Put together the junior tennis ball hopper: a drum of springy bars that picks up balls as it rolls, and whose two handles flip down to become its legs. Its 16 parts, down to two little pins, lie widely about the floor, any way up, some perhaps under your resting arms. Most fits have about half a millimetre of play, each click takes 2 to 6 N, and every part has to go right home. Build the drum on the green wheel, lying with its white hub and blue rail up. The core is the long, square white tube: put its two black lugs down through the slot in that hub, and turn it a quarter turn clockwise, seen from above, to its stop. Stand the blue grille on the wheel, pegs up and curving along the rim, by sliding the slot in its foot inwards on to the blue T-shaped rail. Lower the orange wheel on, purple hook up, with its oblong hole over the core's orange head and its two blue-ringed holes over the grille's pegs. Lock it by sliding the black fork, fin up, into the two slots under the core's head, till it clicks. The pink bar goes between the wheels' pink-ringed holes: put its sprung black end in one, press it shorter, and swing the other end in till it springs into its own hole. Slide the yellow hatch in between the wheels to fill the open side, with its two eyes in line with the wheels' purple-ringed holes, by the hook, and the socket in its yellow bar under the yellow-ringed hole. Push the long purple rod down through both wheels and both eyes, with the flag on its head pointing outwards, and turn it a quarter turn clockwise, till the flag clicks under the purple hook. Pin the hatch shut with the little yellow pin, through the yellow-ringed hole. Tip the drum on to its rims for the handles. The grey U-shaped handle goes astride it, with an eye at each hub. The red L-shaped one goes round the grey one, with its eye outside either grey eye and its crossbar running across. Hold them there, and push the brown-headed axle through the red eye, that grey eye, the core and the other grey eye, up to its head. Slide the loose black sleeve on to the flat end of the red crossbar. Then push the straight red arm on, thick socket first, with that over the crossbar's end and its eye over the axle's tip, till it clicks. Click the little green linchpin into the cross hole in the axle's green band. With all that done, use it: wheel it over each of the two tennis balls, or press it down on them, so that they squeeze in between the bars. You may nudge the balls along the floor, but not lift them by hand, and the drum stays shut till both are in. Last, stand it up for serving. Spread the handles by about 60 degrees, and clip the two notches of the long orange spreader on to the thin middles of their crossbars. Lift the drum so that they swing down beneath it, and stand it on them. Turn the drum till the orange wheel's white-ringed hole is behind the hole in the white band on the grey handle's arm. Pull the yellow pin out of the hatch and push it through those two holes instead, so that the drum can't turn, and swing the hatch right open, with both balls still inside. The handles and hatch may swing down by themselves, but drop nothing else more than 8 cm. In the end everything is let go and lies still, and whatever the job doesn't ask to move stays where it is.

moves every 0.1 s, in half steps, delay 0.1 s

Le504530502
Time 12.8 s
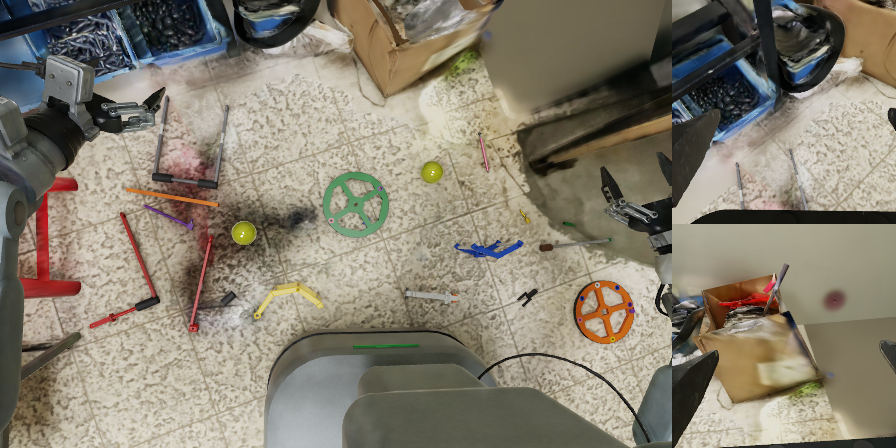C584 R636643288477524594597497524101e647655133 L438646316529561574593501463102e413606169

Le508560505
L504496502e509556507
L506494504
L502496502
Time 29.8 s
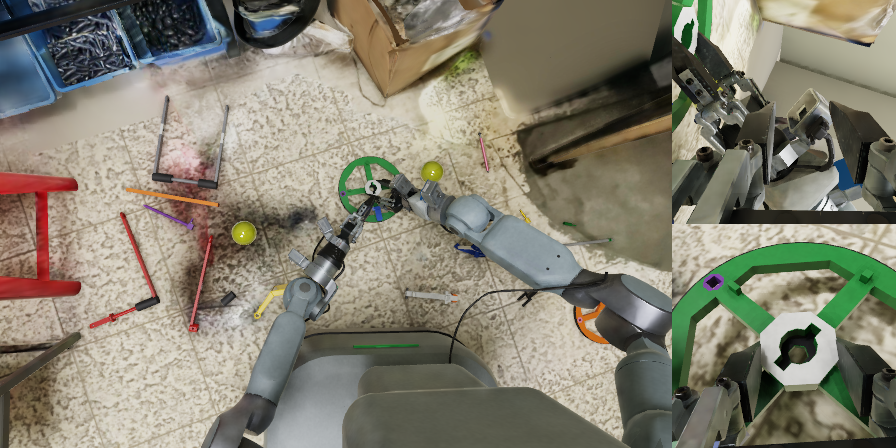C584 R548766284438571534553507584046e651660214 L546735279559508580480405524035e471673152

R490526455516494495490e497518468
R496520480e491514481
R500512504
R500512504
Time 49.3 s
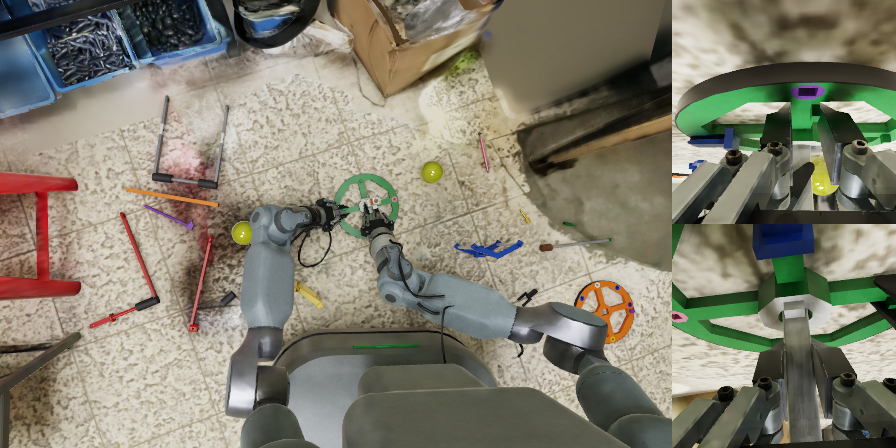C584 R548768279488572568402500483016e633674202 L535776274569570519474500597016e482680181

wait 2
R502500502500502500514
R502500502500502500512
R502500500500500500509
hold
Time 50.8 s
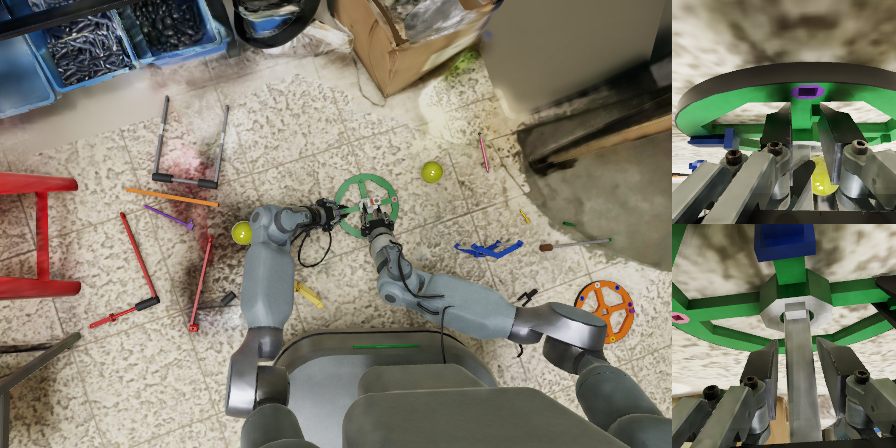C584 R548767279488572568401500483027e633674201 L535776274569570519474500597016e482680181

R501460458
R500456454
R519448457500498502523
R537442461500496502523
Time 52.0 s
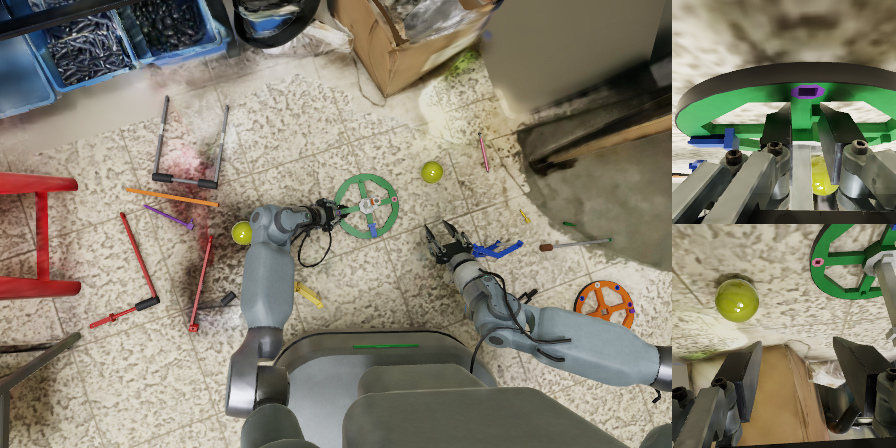C584 R587733263480572566404500472049e678638190 L535776274569570519474500597016e482680181

R602450476502486500500
R607456472500484500500
R609466471500484498500
R609476469500484498500
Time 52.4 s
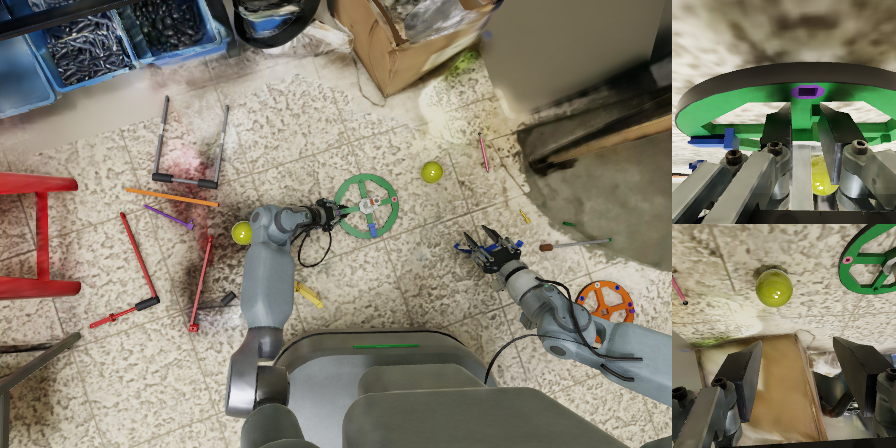C584 R609722258472571564408499462049e690609183 L535776274569570519474500597016e482680181

R613490463498480498500
R622500460498478496500
R622512458500478496500
R618522455500478496500
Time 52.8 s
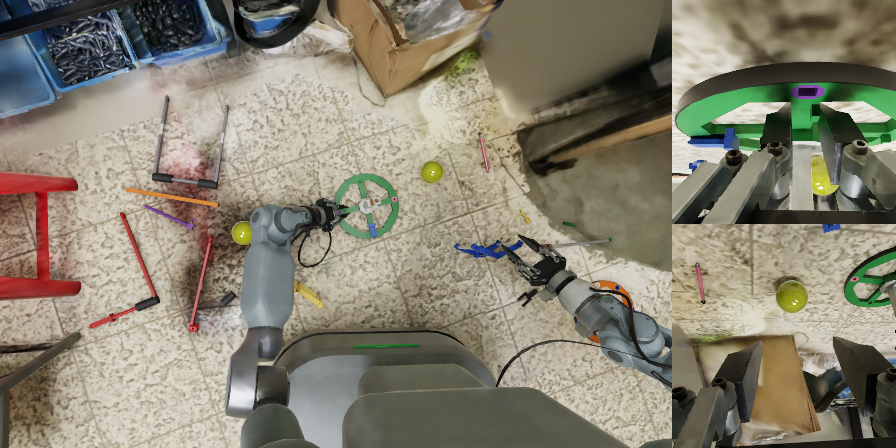C584 R630719251462571560415498448049e691587179 L535776274569570519474500597016e482680181

R604546452498476496500
R592566453498476496500
R553586460498480498500
R527596466498484498500
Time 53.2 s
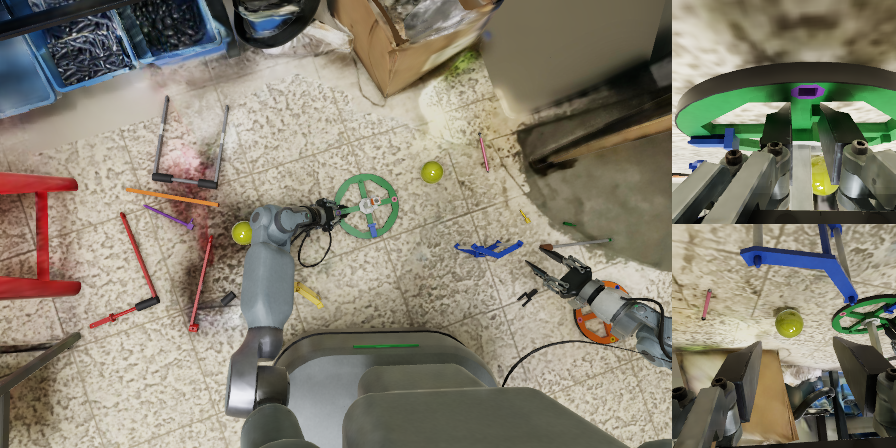C584 R647728242452571552426499433049e691588179 L535776274569570519474500597016e482680181

R492608471500486500500
R482618472500488498500
R476610478498490498500
R481596484498492498500e481596482
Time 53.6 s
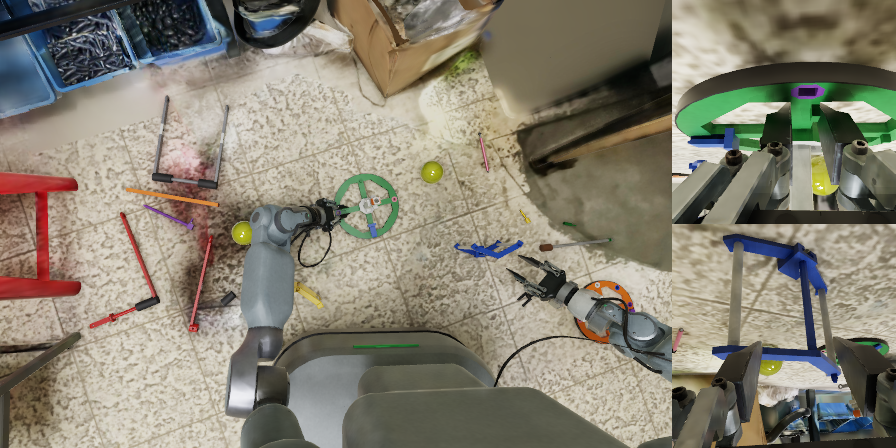C584 R644749236447571547433499426049e690608181 L535776274569570519474500597016e482680181

R488562499e484566479
R493534509
R497520512
R491516509
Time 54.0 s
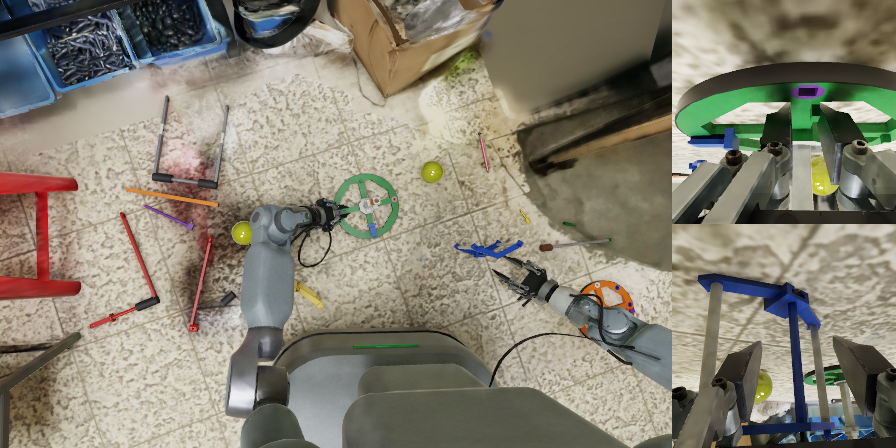C584 R641761236446571545435499424049e688620179 L535776274569570519474500597016e482680181

R496510506
R500504504
hold
hold
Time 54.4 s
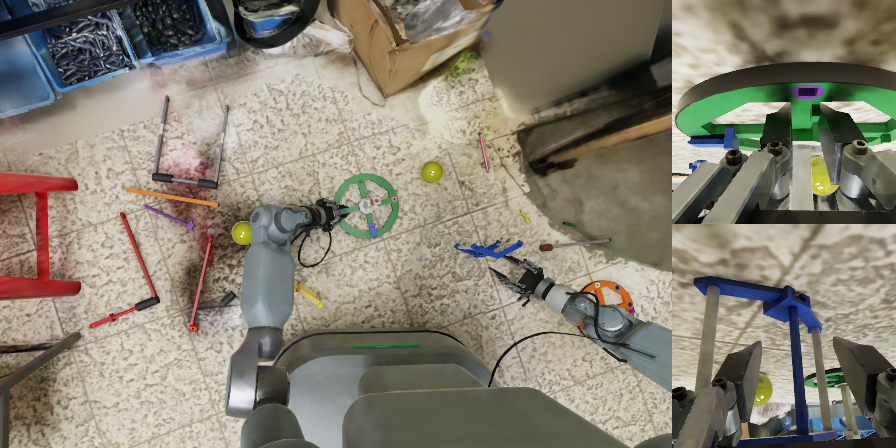C584 R640762237446572545435499424049e687622179 L535776274569570519474500597016e482680181

hold
R487514511502498500471
R478526518502498500471
R478526520500500500480
R489520517500500498495
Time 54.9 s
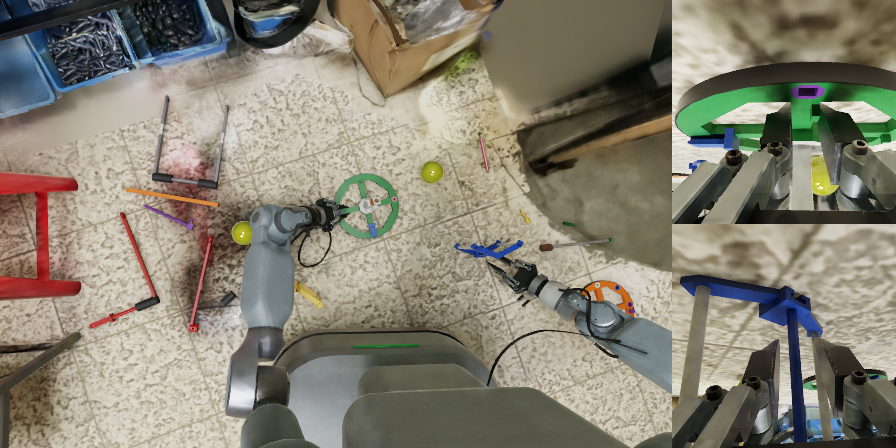C584 R637766239446571545436499423023e686626179 L535776274569570519474500597016e482680181

R495512512
R493512509
R493512507
R491510507e493516489
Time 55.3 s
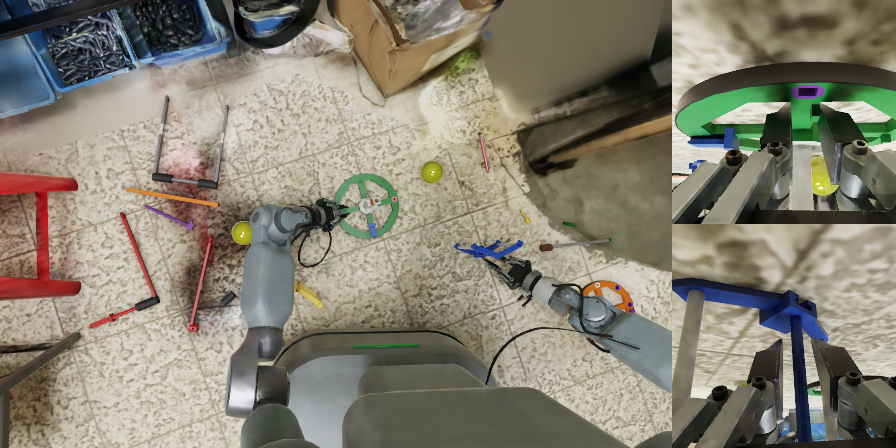C584 R635769241446571545436500423021e684629180 L535776274569570519474500597016e482680181

R493510507e493516487
R496512506
R496512504
R498508502500500500479
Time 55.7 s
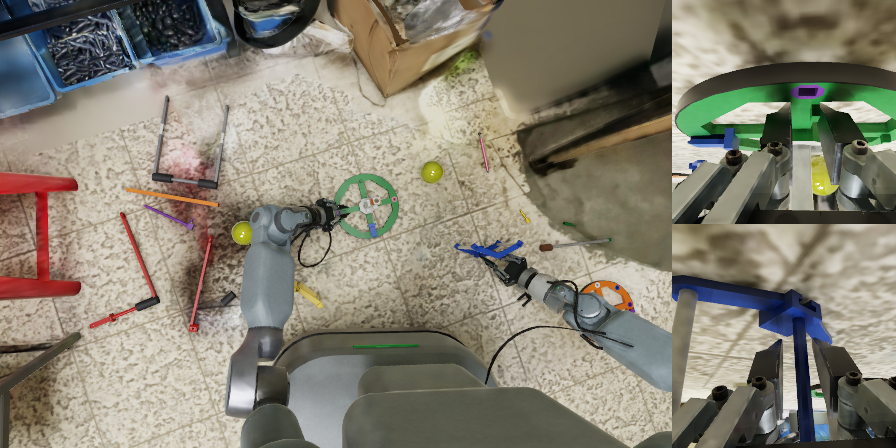C584 R634771243446571545436500423021e683632179 L535776274569570519474500597016e482680181

R498502502500500500479
R500500500500500500490
R500500500500500500493
R500500500500500500493
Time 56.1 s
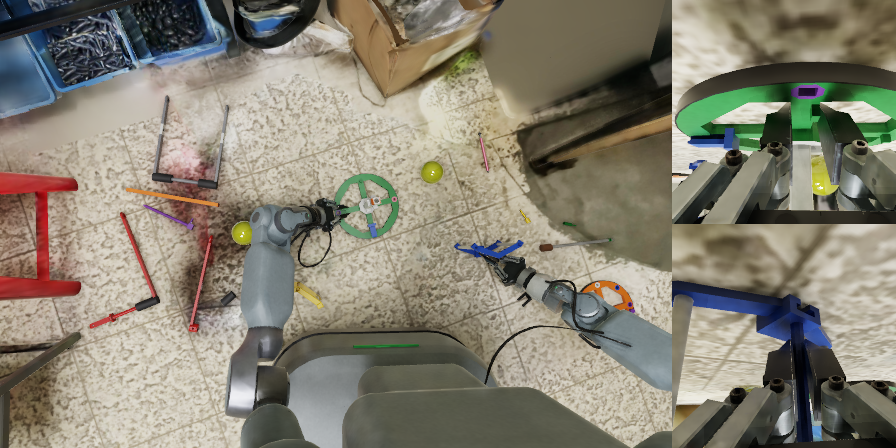C584 R633771243446571545436500423008e683632179 L535776274569570519474500597016e482680181

R500500500500500500493
R500488500
R500476500
R500466502
R498466500
R472470502
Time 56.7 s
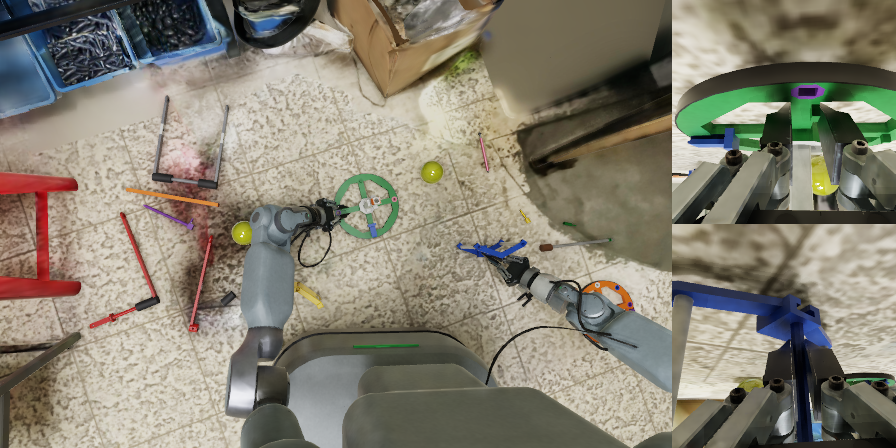C584 R634766243446572545436500423008e684629179 L535776274569570519474500597016e482680181

R448476504498502502493
R401482508498500506493
R377490512498500506493
R360490515499498508493e479546492
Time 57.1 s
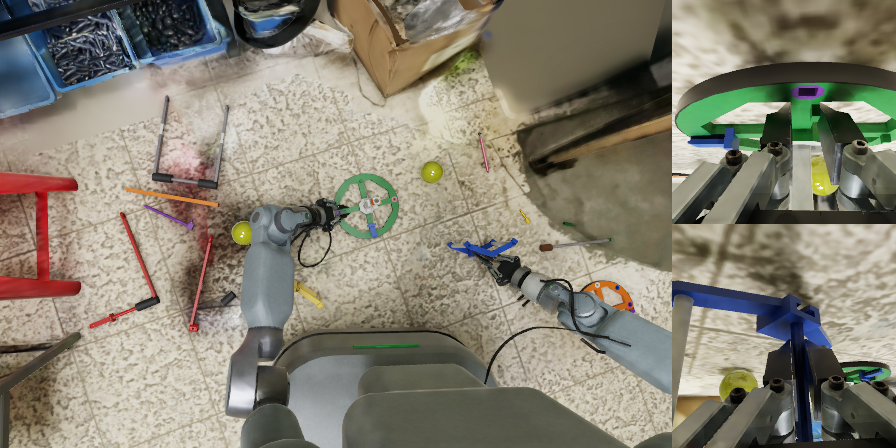C584 R621763245447572544435499424008e685628179 L535776274569570519474500597016e482680181

R361486513499496508493e477550492
R367490511502496504493
R365492509502492502493
R363494507502490502493
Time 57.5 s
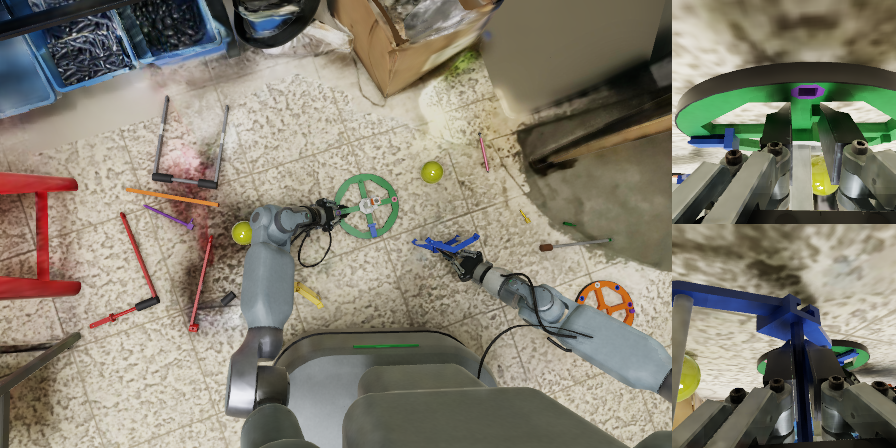C584 R591763247443571541438497421008e678640179 L535776274569570519474500597016e482680181

R367494507504490502493
R368496499504488500493
R370498498506486498493
R396500498506486498493
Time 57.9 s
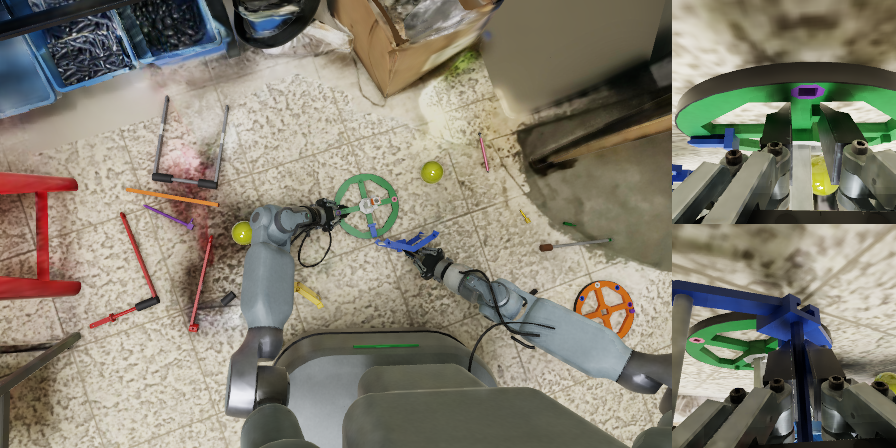C584 R567763248441571539444499417008e671650182 L535776274569570519474500597016e482680181

R422504496506490498493e468528544
R468518499e485512543
R488524497
R504526498
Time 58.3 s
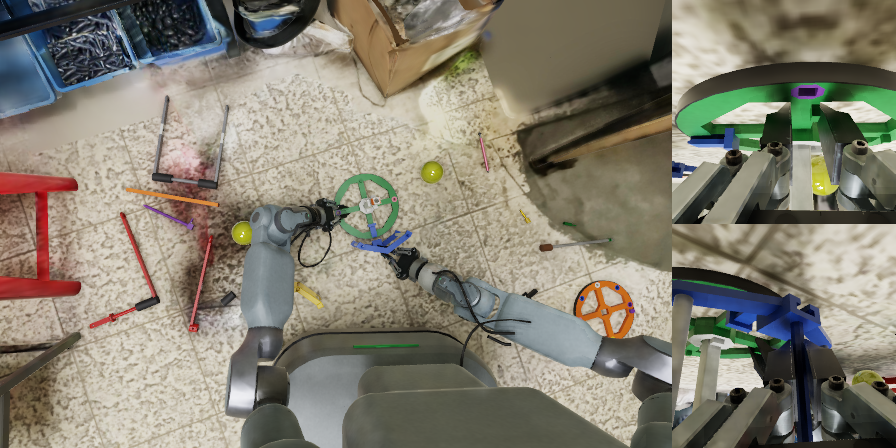C584 R554764247439569538449503414008e665657188 L535776274569570519474500597016e482680181

R502520498
R500510498e498498520
R500504498e503494518
hold
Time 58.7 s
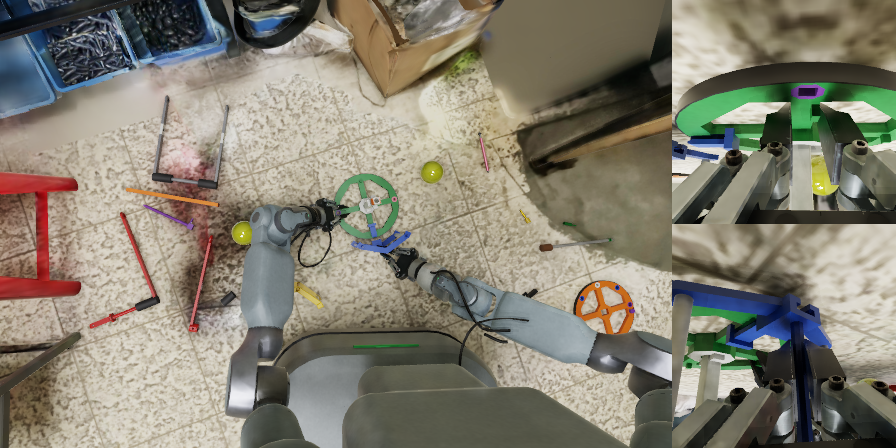C584 R554767247439570538449503414008e663657190 L535776274569570519474500597016e482680181

hold
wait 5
R500504504
R499508510
R497506508
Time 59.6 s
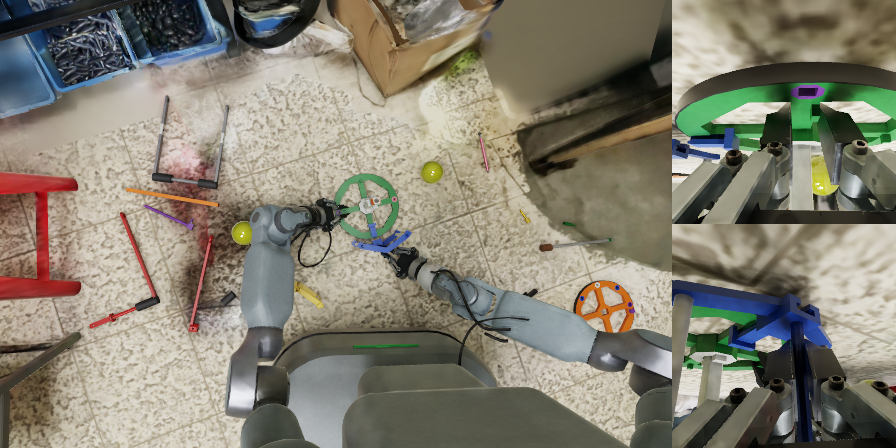C584 R554768248439570538449503414008e664657192 L535776274569570519474500597016e482680181

R496500504e499496518
R496500500e501496518
hold
hold
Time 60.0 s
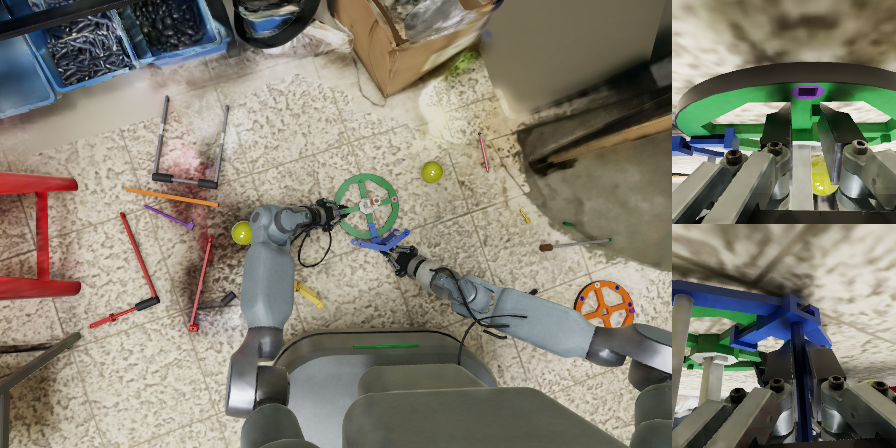C584 R554768249439570538449503414008e663657194 L535776274569570519474500597016e482680181

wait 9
R498500500
R498502500
hold
Re499498510
R496498502e501496516
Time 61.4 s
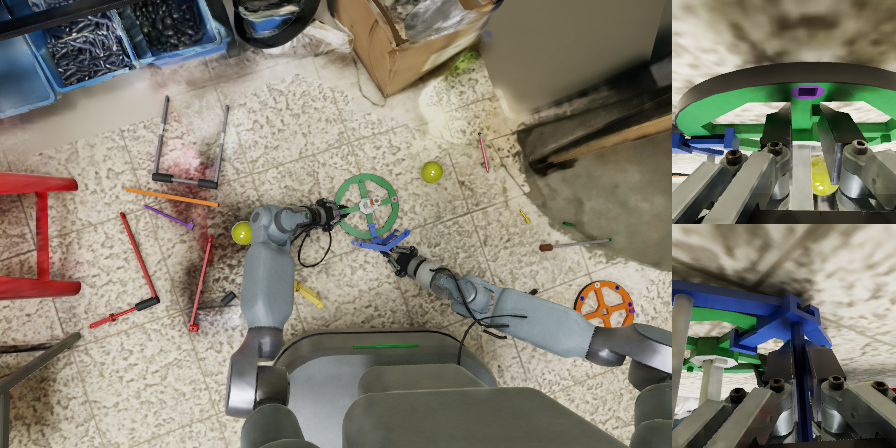C584 R554769248439570538449503414008e663657194 L535776274569570519474500597016e482680181

R498498506
R497498508
R498500506
R498500506
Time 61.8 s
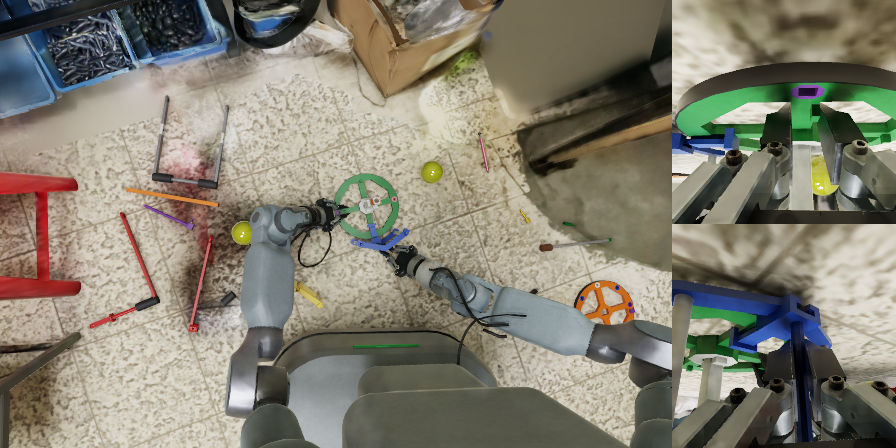C584 R553769249439570538450503414008e663657196 L535776274569570519474500597016e482680181

R499500508
R500500506e500494520
Re501494518
hold
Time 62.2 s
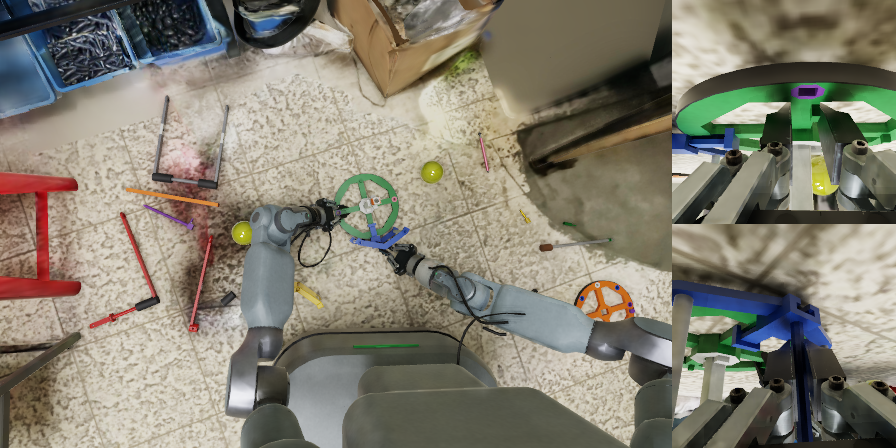C584 R553768250439570538449503414008e663657197 L535776274569570519474500597016e482680181

hold
hold
hold
hold
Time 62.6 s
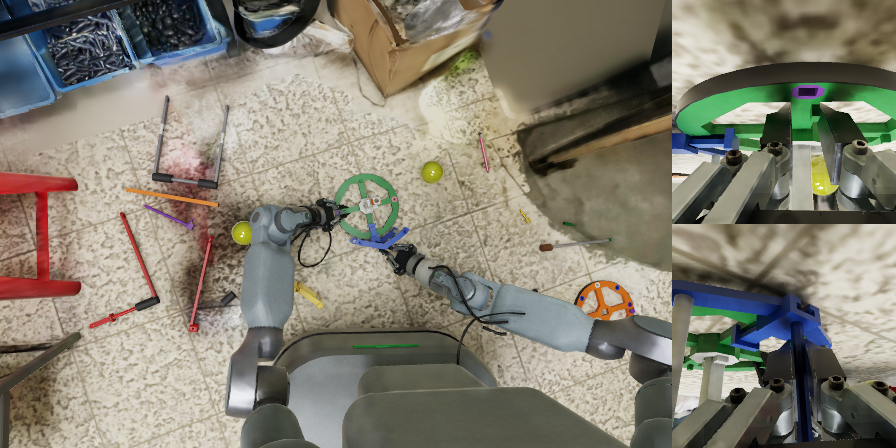C584 R553768250439570538449503414008e663656198 L535776274569570519474500597016e482680181

hold
hold
R500500504
R499498508
R499498510
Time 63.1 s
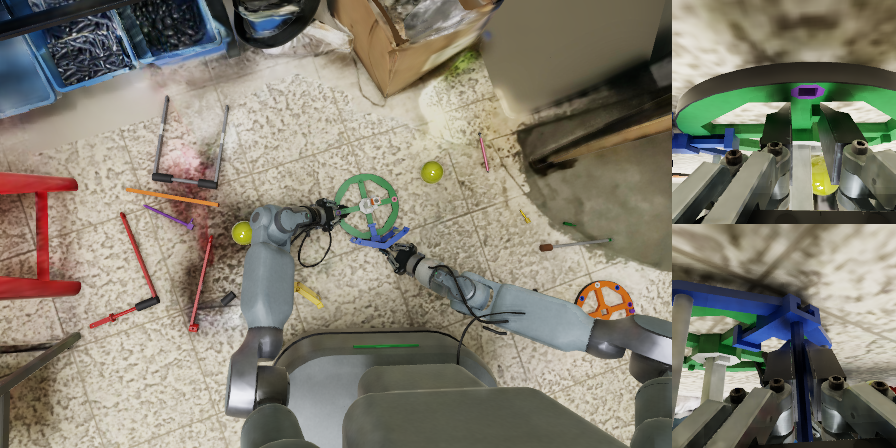C584 R553769250439570538449503414008e663656198 L535776274569570519474500597016e482680181

R497498512
R497498512
R499498508e499496512
R500498504e501496510
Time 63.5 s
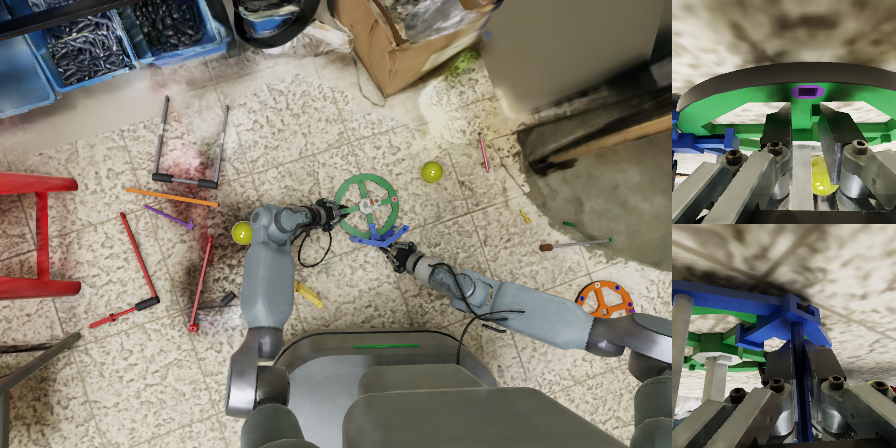C584 R553769251439570538450502414008e662656199 L535776274569570519474500597016e482680181

R500498504
R500498504
R500498504
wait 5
R497498508498500500493
R497498516
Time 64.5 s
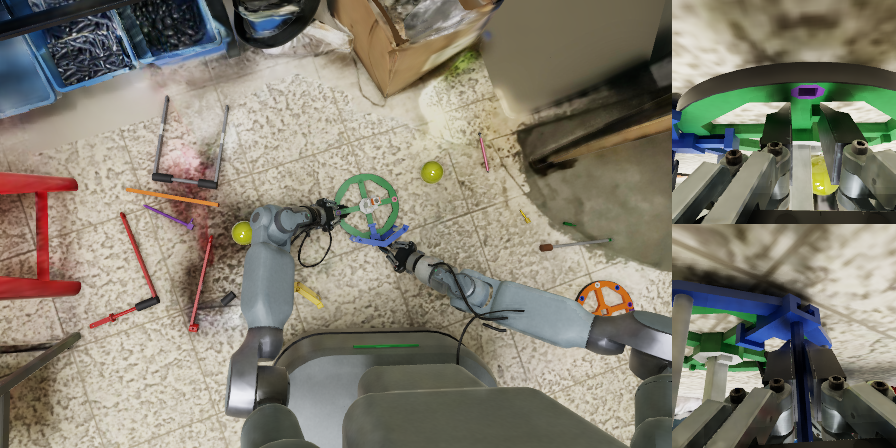C584 R553769252439570537450502414008e662656201 L535776274569570519474500597016e482680181

R496498520
R495500518498500502493
R497500512
R497498510
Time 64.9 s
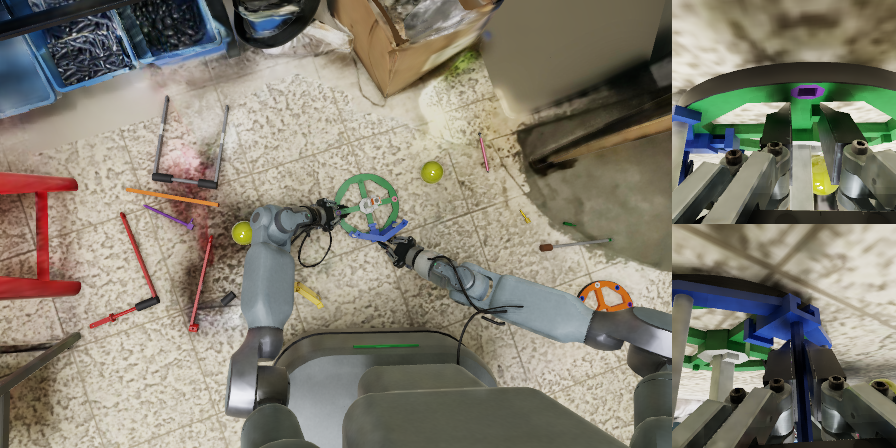C584 R552768255439570536450501414008e662656202 L536776274569570519474500597016e483680181

R495498512498500500493
R495498512
R497498514
R497498514498500500493
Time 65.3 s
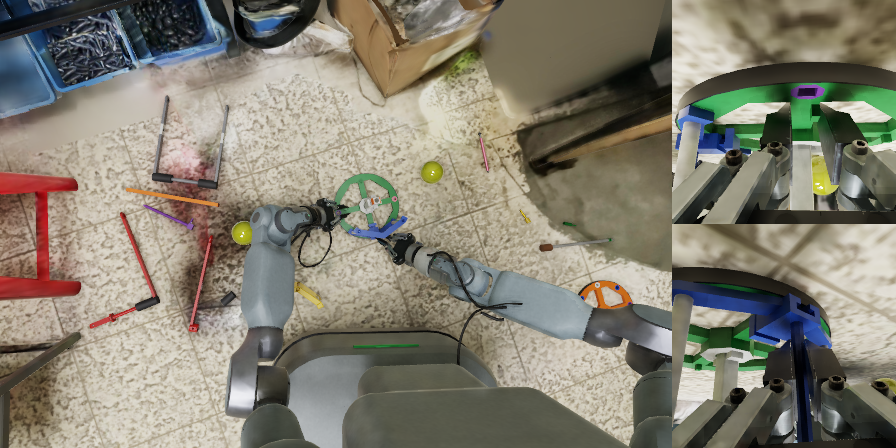C584 R552768257439571535450500414008e661656203 L536776274569570519474500597016e483680181

R497498514
R497498508
R498498506
R498498504
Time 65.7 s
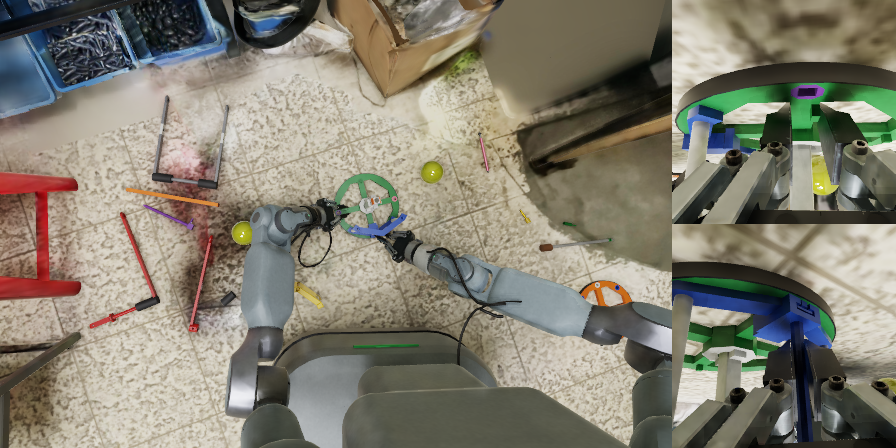C584 R552768258439571535450499413008e661656204 L535776274569570519474500597016e482680181

R498498504
R498498504
R498498504
R498498504
R500498504
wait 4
R500498502500500500514 L500500500500500500514
R500500502500500500513 L500500500500500500513
R500500500500500500510 L500500502500498500511
R502510480 L500498504
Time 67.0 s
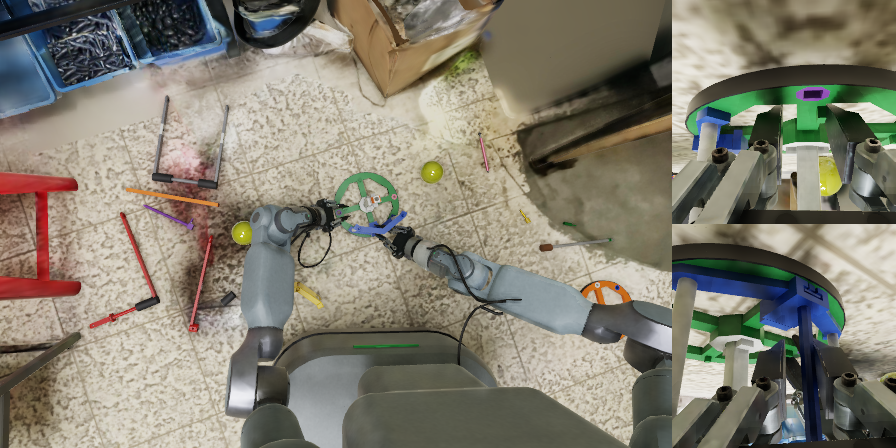C584 R551767261439570537449500414019e660656205 L536776274569570518475500597027e482680181

R502510480 L500498504
R501508486
R500504494
R502502496
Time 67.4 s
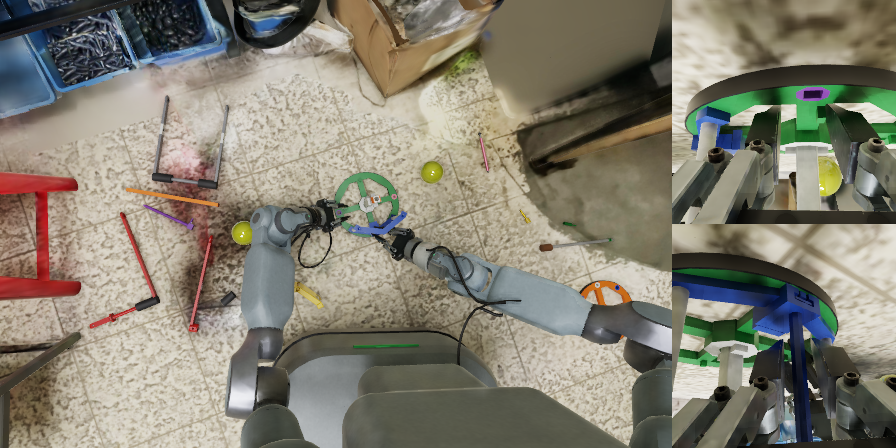C584 R551768259439571536449500414019e660656204 L535776274569570518474500597028e482680181

R500502496
hold
hold
hold
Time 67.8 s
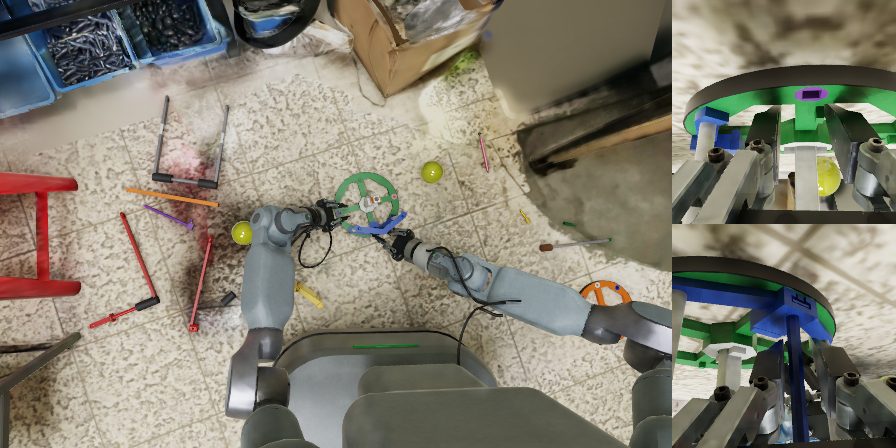C584 R551768259439571535450499414019e661656204 L535776274569570519474500596028e483680181

hold
R515484493
R527470484
R536460479
R532454476
R550460474496498496539
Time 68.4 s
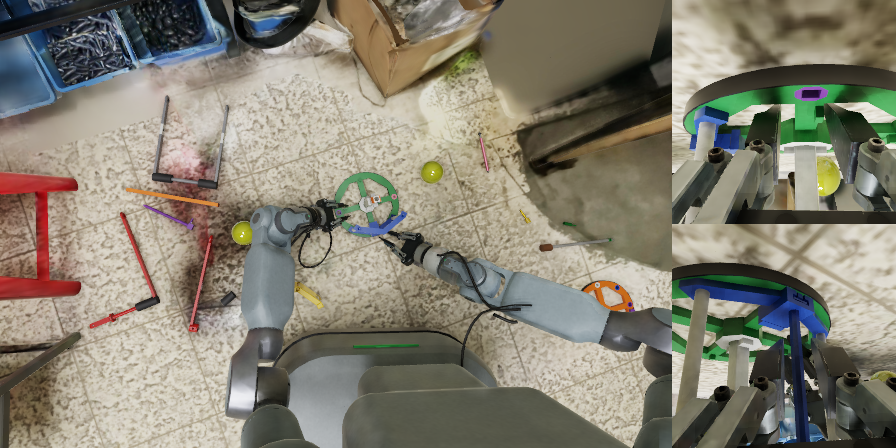C584 R558762256439571535450500414019e667650202 L535776274569570519474500596028e483680181

R571468470495496492539
R595480468491492487527
R611492465487490483508
R619498467488490479500
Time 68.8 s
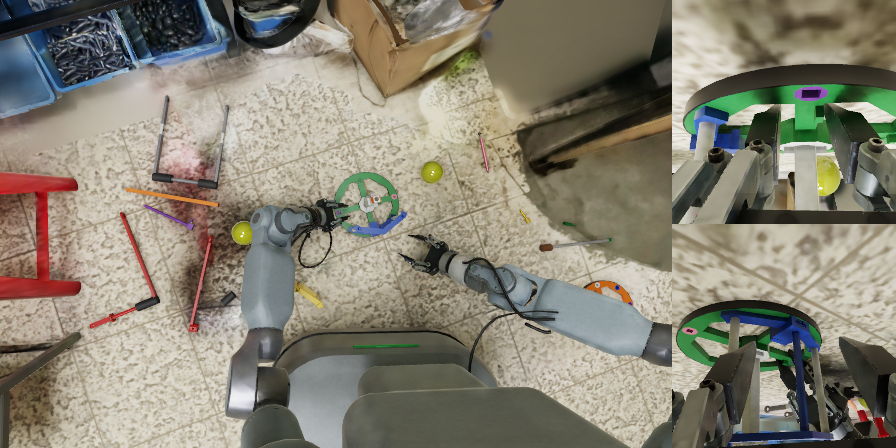C584 R575758248444578528453498412057e677638198 L535776274569570519474500596028e483680181

R617498467488490479500
R615498467488492479500
R619498467488494477500
R619498465488494477500
